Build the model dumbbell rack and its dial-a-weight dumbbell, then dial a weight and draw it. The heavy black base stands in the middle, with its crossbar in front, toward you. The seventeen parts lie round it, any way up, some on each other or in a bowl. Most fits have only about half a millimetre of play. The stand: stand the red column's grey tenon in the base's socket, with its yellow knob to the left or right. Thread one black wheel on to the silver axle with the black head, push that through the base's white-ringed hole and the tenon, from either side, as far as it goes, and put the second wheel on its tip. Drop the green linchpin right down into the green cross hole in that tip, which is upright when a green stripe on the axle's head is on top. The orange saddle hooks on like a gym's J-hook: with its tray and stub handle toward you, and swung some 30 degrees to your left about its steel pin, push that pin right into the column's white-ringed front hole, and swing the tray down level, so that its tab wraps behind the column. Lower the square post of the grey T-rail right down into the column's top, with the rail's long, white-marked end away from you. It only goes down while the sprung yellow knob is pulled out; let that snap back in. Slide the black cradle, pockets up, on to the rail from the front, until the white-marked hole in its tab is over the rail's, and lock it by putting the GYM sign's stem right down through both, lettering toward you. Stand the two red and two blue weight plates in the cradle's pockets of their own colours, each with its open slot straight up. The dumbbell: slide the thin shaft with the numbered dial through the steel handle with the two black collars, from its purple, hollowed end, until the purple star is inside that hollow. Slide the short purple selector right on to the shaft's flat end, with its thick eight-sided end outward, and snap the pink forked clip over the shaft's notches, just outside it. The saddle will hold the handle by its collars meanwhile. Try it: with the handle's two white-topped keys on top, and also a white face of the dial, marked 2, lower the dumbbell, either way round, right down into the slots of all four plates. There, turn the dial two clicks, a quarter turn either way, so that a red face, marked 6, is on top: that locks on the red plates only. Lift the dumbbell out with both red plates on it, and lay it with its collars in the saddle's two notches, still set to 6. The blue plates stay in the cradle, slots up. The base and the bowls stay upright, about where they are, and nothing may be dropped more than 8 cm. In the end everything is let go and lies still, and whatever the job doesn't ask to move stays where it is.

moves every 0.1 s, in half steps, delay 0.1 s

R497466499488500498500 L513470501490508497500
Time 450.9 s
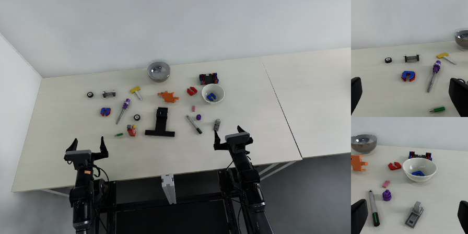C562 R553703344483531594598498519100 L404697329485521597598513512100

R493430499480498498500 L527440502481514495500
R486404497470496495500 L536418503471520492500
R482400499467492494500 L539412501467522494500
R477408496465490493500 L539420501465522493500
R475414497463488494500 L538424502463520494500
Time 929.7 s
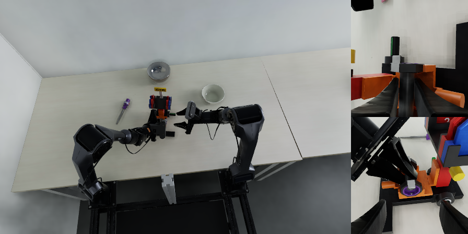C562 R497725369413545519522502598053 L476736370540565564496572430020

R559518543500546489500
R565522538498546486500 L495490489
R570524534496546484500 L492480480
R575528525494546485500 L489474474
R581530519491546484500 L491472473
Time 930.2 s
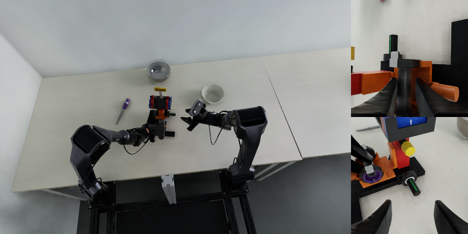C562 R509729378427551546554502584046 L475734368540566564496571430021

R579530509491542484500 L493472473
R572528503491538484500 L495476476
R562524498492530486500 L494480481
R552520494491524489500 L497486488
R542516491493518492500 L501492493
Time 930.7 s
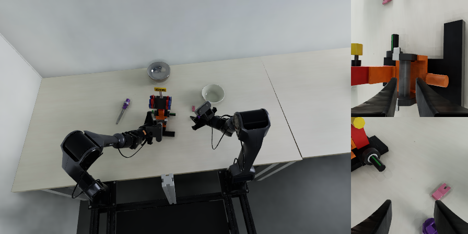C562 R521733380444559558573501569046 L473730364540565564496571430021

R534514488494514492500 L503494497
R530512488495512493500 L503496497
R525510488495510493500 L503496497
R523510488495510493500 L504496498
R523510488495508493500 L504496498
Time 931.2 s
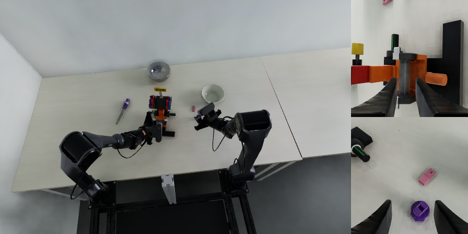C562 R527735379451562561579502561046 L473729364540565564496571430021

R523510488495508493500
R517508489496504495500
R511506489498502494500
R507504491
R506504489
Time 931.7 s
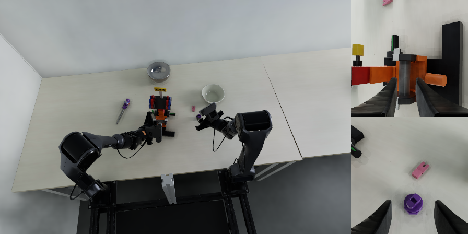C562 R530736379455564563582501558046 L473729363540566564495571430021

R504502488
R504502488
R503502490
R500502496
hold
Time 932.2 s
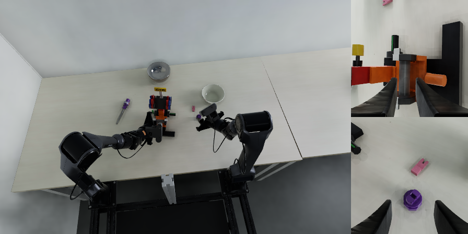C562 R530737378456565562582500558046 L473729363540566564495571430021

hold
hold
R493510505
R489518511501498502500
R487526516
R486526523502496504500
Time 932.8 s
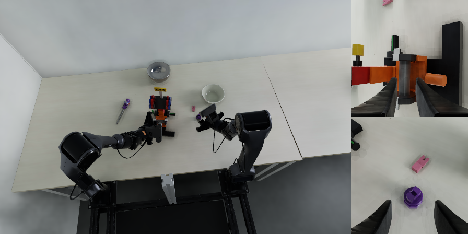C562 R530739378456566561581500558046 L473729363540566564495571430021

R488514522
R488510522
R489510520
R489512520
R489512520
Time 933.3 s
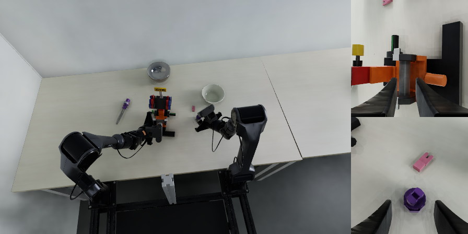C562 R529743380455566560581501559046 L473729363540566564495571430021

R488510518
R489510520
R489510520
R491508519
R492504516
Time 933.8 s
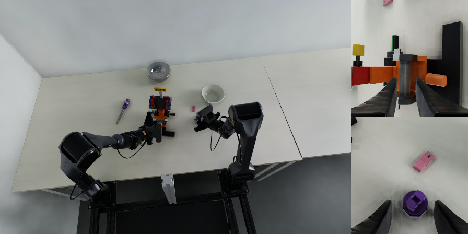C562 R528746381455566560580501559046 L473729363541565564496571430021

R493500514
R494498511
R494498511
R494498511
R495498509
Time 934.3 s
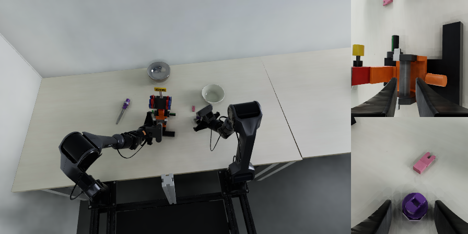C562 R527746382455565561580501559046 L473729363541565564496571430021

R498498505
hold
hold
R500502500500500500460
R500502500500500500460
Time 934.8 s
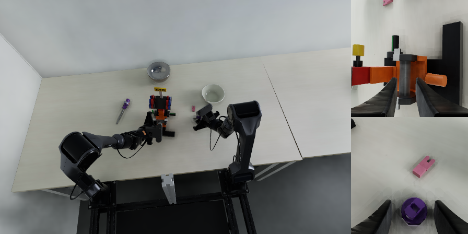C562 R527746383454565561580501559031 L473729363541565564496571430021

R500500500500500500468
R500500500500500500475
R500500500500500500475
R500500500500500500475
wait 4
R502484499
R502470499
R502458499
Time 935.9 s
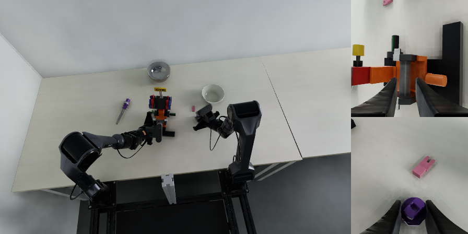C562 R527745383454564561580500559025 L473729363541565564496571430021

R501454497
R516470508490516497490
R530484520486530497490
R539494527481542497490
R541494526478546500490
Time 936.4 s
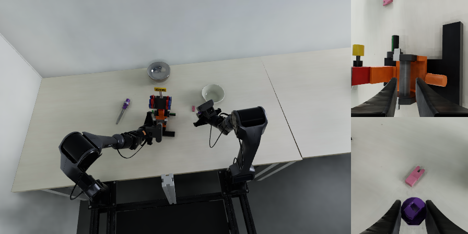C562 R529739385460567563585501552025 L473729363541565564496571430021

R534492520478546505490
R530490516478546509490
R521490509477546512490
R516490502476544514490
R506490493474542515490
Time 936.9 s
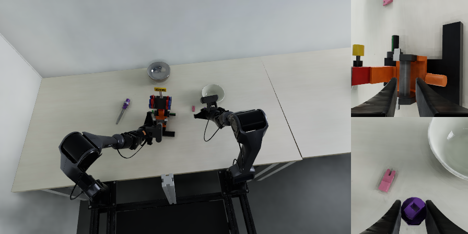C562 R534738389477575562597510523025 L473729363541565564496571430021

R501492487473542518490
R492494480471538518490
R486494476470536521490
R478496468468534522490
R472496464467532524490
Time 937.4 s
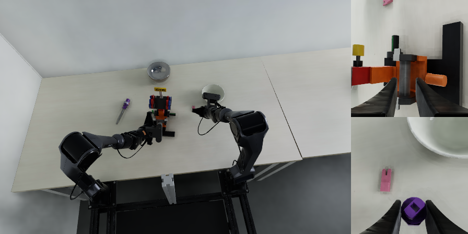C562 R533738387483584552597523494025 L473729363541565564496571430021

R465498458465530525490
R459498454465526525490
R455500447464524523490
R451502444462524524490
R447502440460522523490
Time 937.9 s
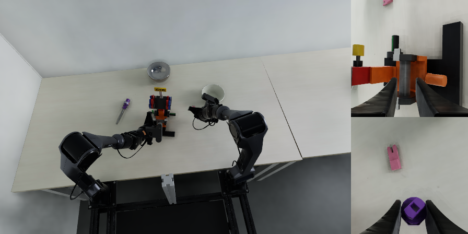C562 R526739379478591536589534469025 L473729363541565564496571430021

R446502438458522524490
R446504431455520523490
R444506428455518521490
R444508421452516520490
R445508419449514519490
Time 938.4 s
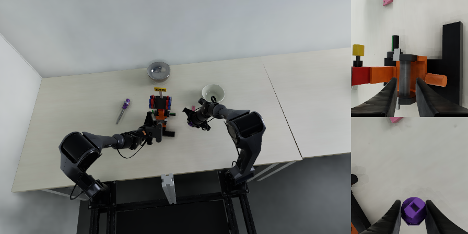C562 R515739368468593515577535447025 L473729363541565564496571430021

R446506416449514519490
R448506415449514517490
R450504415449512517490
R452502416448512515490
R457502416447512513490
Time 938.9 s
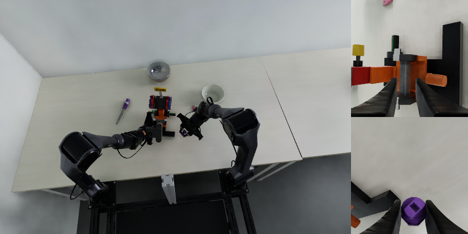C562 R505741354457590490568525431025 L473729363541565564496571430021

R459500417448512511490
R470498439460508508490
R476496443464506506490
R481496447466506506490
R481496447467506505490
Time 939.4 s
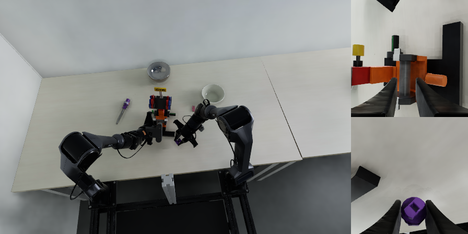C562 R498742342451582471562510422025 L473729363541565564496571430021

R484496455472504505490
R491502467480502504490
R496508476486500502490
R501512480490500502490
R501514480492498501490
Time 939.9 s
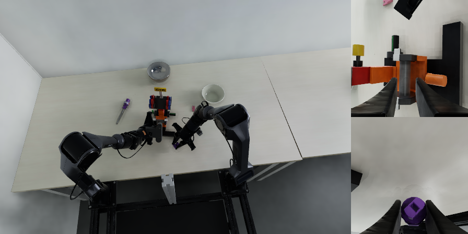C562 R496743338448578464559502419025 L473729363541565564496571430021

R499512483494498500490
R502514484494498500490
R505514485494500500490
R505510485494500500490
R504506483494500500490
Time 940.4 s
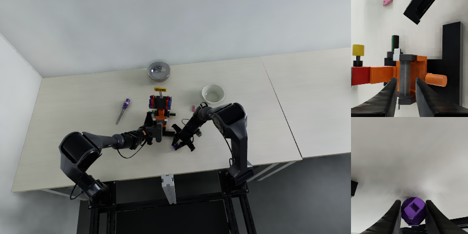C562 R495746338448577464560502420025 L473729363541565564496571430021

R504502483494500500490
R504500483494498500490
R504500483493498499490
R504500483493500499490
R505500485494500500490
R505500485
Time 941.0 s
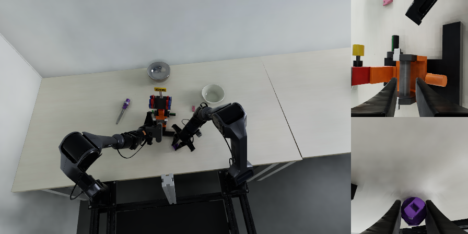C562 R495747338448577464559502420025 L473729363541565564496571430021

R504500488
R501498493
hold
hold
hold
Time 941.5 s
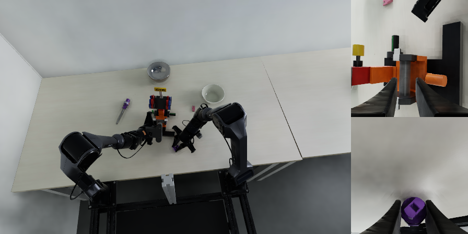C562 R496747336448576462560500420025 L473729363541565564496571430021

hold
R498500501500500500514
R498500501500500500510
R499500503500500500508
R499500503
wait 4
R506482508
R514462514
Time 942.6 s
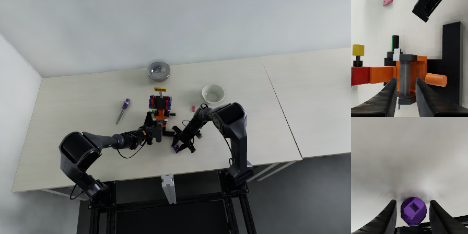C562 R496747336448576461560500420035 L473729363541565564496571430021

R518446518
R522438523
R523458540513488499500
R522482554523476497500
R524498568530466494500
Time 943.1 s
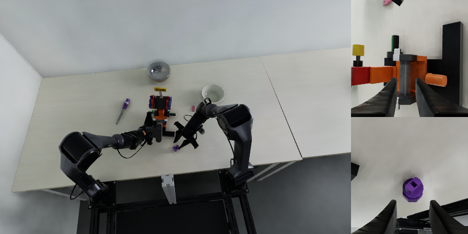C562 R499739339450577460563501422035 L473729363541565564496571430021

R526504574532464493500
R531508576531462492500
R534508577530462490500
R535506581532462489500
R537504584531462487500
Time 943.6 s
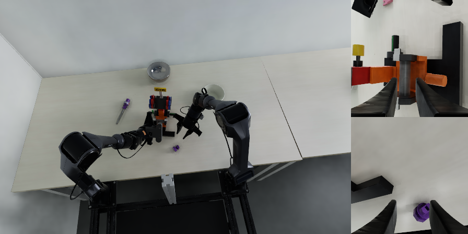C562 R504740354464587466581511442035 L473729363541565564496571430021

R538502588531464487500
R539500590533464484500
R530500563523476488500
R531496565521476489500
R534494572523474488500
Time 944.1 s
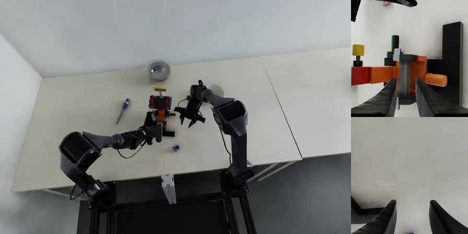C562 R510741369479595477593512466035 L473729363541565564496571430021

R529494566521478489500
R533490569523478486500
R533488569521480487500
R533488569521480487500
R530488561519482488500
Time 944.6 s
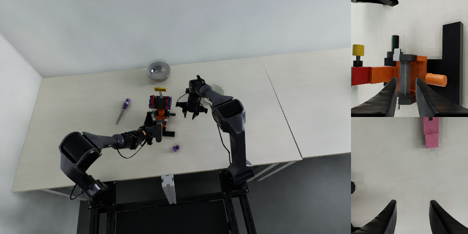C562 R515739382490599487598508482035 L473729363541565564496571430021

R526488552517486489500
R520488544514488492500
R517488536512492493500
R516490533511492495500
R514490529509494496500
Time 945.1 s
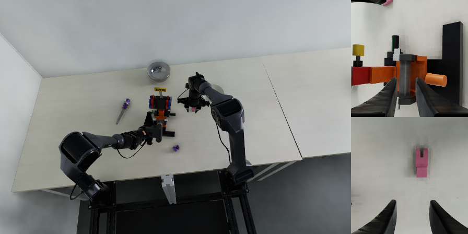C562 R518738389497600494599503490035 L473729363541565564496571430021

R514492529509494496500
R514490529509494496500
R514490529509494496500
R510492524507496497500
R508492518506498498500
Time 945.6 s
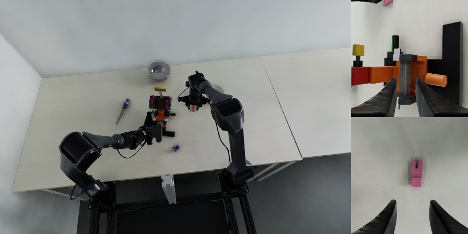C562 R520738392499600497600501494035 L473729363541565564496571430021

R506494515
R505494511
R505494511
R505494511
R505494511
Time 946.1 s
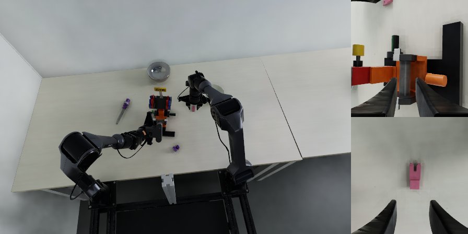C562 R520738392500600497600500494035 L473729363541565564496571430021

R501494508
R500496506
R500498504
hold
R499510503
R499522503
R498532505
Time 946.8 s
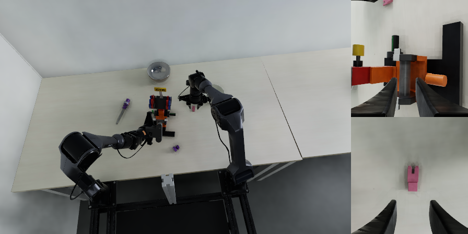C562 R521737393500600498600500494035 L473729363541565564496571430021

R499540503501500502500
R500534500
R500532496
R500530494
R500532494
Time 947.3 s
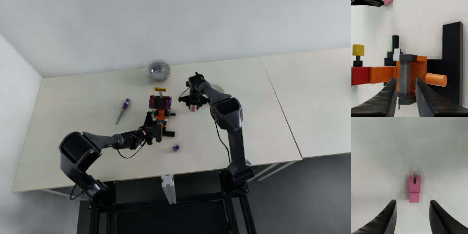C562 R520742395499600500600501495035 L473729363541565564496571430021

R499532492
R499532492
R499530492
R499528492
R499522492
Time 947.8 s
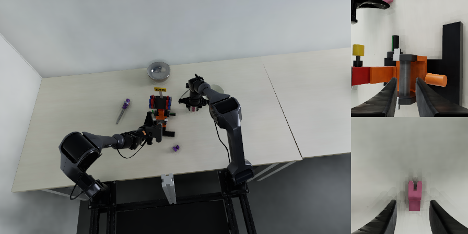C562 R520746395499600500600501495035 L473729363541565564496571430021

R499516492
R498512490
R498512490
R498512490
R499508492
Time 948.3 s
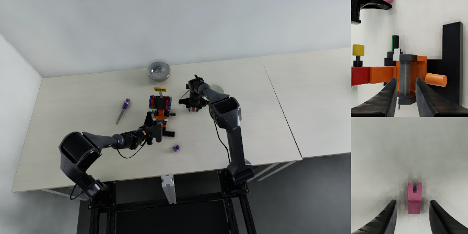C562 R521747395500600500600500495035 L473729363541565564496571430021

R498506494
R497502497
hold
R497500499500500500465
R497500499500498500465
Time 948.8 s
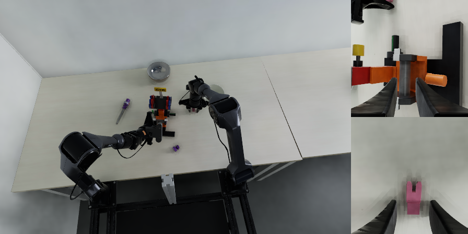C562 R521748394500600499600500495028 L473729363541565564496571430021

R497500499500498500479
R500500500500500500487
R500500500500500500487
R500500500500500500487
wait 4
R500490500 L486478514498492494500
R502478499 L474456530495484489500
R502468499 L464438543496476484500
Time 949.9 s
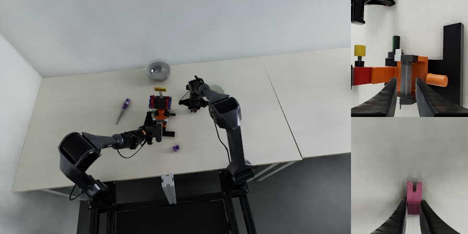C562 R521748394500600499600500494014 L473727364541565564497571430021

R502460499 L455432542492472482500
R501452502 L452434537490472480500
R500452504 L454442530488474481500
R495452476500504500490 L453446522488476481500
R489454448497508499490 L453446517488476481500
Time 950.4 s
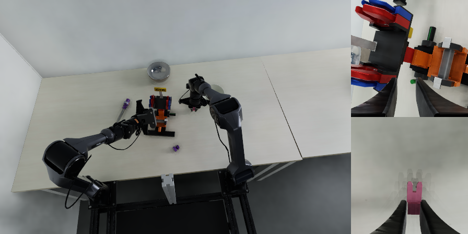C562 R521744393500600499600500495014 L465713372537563568518567428021

R489458425495510498490 L452446515487476479500
R491470441495508498490 L467464509489482485500
R494474438495510498490 L467466505489484483500
R495474431497512497490 L461462501488484481500
R496472417494516496490 L456450499487482479500
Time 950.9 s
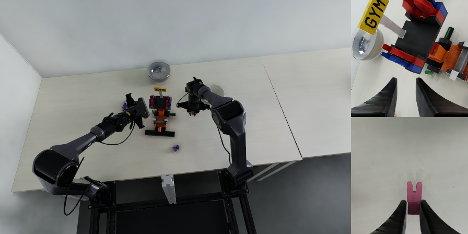C562 R519738380501600495599498489013 L457703374535564569538558427021

R494476442497512497490 L468462500490488487500
R494478442498514496490 L471466492489488483500
R493478431497516497490 L467464488486488482500
R496478417496518495490 L461456484485486478500
R495482441498512496490 L472466490489488485500
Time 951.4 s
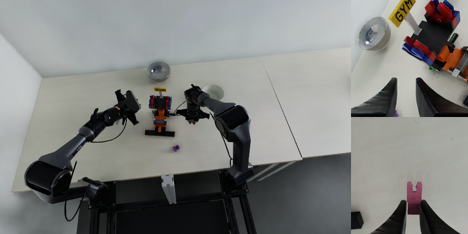C562 R517735365503600492598495480013 L450694373536564567550547428021

R491484441498516496490 L475468482489490483500
R487486432498520496490 L474466474485490480500
R485486417498526494490 L469460467484490476500
R488488440500518496490 L479470476488492481500
R472490449503522497490 L483472468485492480500
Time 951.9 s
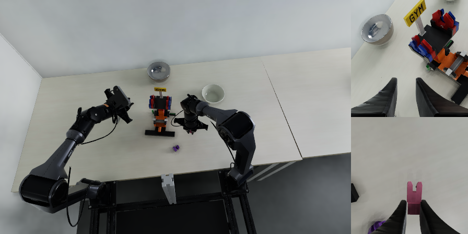C562 R515733352506599490595492471013 L445687369539565565560536428021

R457492448503528497490 L483470459482492477500
R449494443505532496490 L482464451480492473500
R435498453506532498490 L488468444480494473500
R426500468507530501490 L492474438479496474500
R417502478508528503490 L495478435479498474500
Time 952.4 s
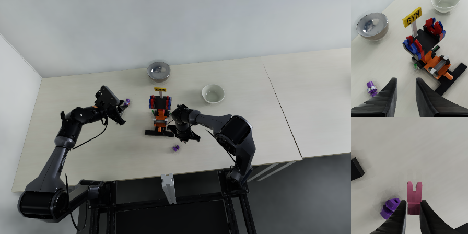C562 R504733341507599492588490453014 L441679359547565560568517429021

R438502491505520502490 L498486453483498481500
R435504494503518503490 L502492473491500489500
R428508497504518505490 L501498491495500493500
R414510496504520505490
R438506495503514503490
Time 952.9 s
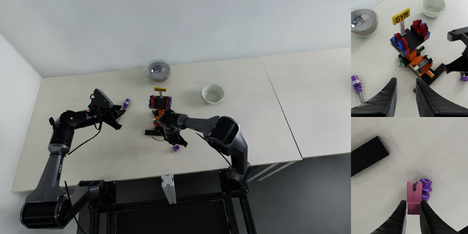C562 R491735339504600494582493444014 L441677353552565556569507428021

R436508498504514505490
R429512497504514505490
R415516498505516507490
R436510498502512506490
R441510498502510506490
